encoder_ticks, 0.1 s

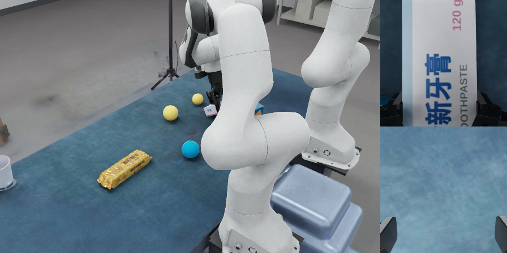R joints -17 -1 -4 -132 0 132 54, 475 -434 203, 0 0 -100, -86 50 0, 85. L joints -34 30 -12 -109 -7 124 -80, 363 -180 69, -33 4 -94, -10 -99 0, 50. Camera -287 849 836, 51 -63 -58, -78 -62 0
1852,2042,2003,543,2047,3545,2665,85,1660,2391,1906,803,1969,3457,1135,50

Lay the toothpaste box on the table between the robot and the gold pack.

1852,2042,2003,543,2047,3545,2666,85,1663,2383,1906,801,1963,3450,1134,11
